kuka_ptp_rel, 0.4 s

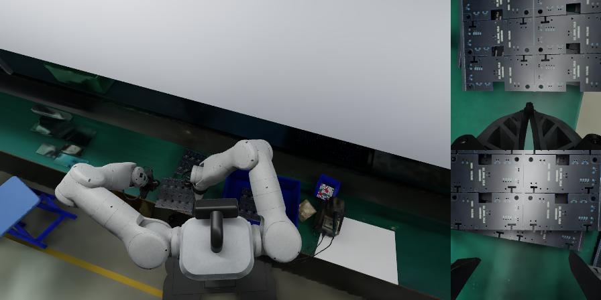R joints -162 102 128 -94 117 27 -2, 307 100 67, 2 15 -99, 99 -15 0, 82. L joints 146 40 -91 -103 -36 -3 -19, 343 329 71, 12 -18 -98, -98 16 -15, 5. Camera -125 -15 1321, 48 -2 -88, -3 -100 1

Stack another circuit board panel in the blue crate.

R: PTP_REL {A1 -0.57, A2 0.57, A3 -0.11, A4 0.75, A5 0.16, A6 -0.04, A7 -0.06}
L: PTP_REL {A1 0.99, A2 -0.28, A3 -0.70, A4 0.81, A5 0.03, A6 0.18, A7 -0.60}
L: GRIP(3.4)
